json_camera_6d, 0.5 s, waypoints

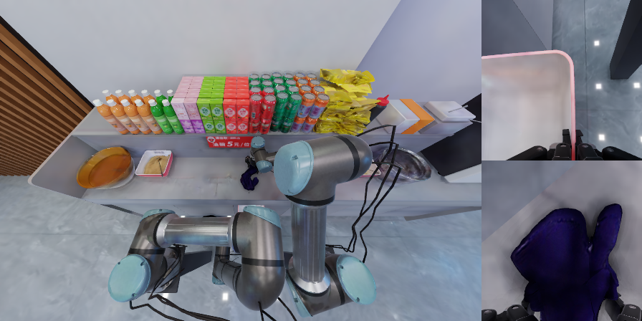R 93 65 990, 0 54 84, 77 54 -35, 78. L 78 486 934, 26 33 91, 0 94 -34, 6. Camera 877, 0 -54 -84
{"right": {"position": [0.093, 0.065, 0.990], "rotation": [0.641, -0.646, 0.414, 0.768, 0.540, -0.345], "gripper": 0.078}, "left": {"position": [0.078, 0.486, 0.934], "rotation": [0.966, -0.088, -0.242, 0.001, 0.941, -0.338], "gripper": 0.006}}

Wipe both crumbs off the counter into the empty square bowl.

{"right": {"position": [0.093, 0.091, 0.973], "rotation": [0.641, -0.646, 0.414, 0.768, 0.540, -0.345], "gripper": 0.078}, "left": {"position": [0.077, 0.485, 0.934], "rotation": [0.966, -0.088, -0.241, 0.002, 0.941, -0.338], "gripper": 0.000}}
